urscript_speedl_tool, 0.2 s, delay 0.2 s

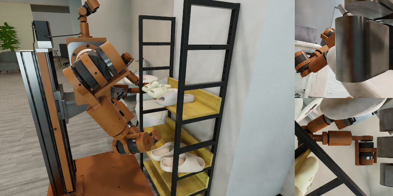R -177 432 1006, 29 22 93, -15 97 -18, 58, tips -134 -48 135, -158 -115 132, -135 -144 131, -111 -168 117. L -206 471 1189, 58 27 -76, -33 -78 -53, 0, tips -131 74 115, -193 156 104, -63 73 60, -41 97 49. Camera 1230, 0 34 94, 100 0 0

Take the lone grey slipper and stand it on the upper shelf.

speedl(in_tool([0.000, -0.003, 0.001, 0.00, 0.01, 0.01]), a=5) # right
rq_move(255) # right
set_thumb([-0.034, -0.035, -0.046]) # right
set_index([0.048, 0.049, -0.052]) # right
set_middle([0.214, 0.235, -0.241]) # right
set_ring([0.192, 0.228, -0.234]) # right
speedl(in_tool([0.002, 0.000, -0.005, 0.00, 0.00, 0.00]), a=5) # left
rq_move(255) # left
set_thumb([0.000, 0.005, -0.007]) # left
set_index([-0.005, 0.003, -0.006]) # left
set_middle([0.000, 0.000, 0.000]) # left
set_ring([0.000, 0.000, 0.000]) # left
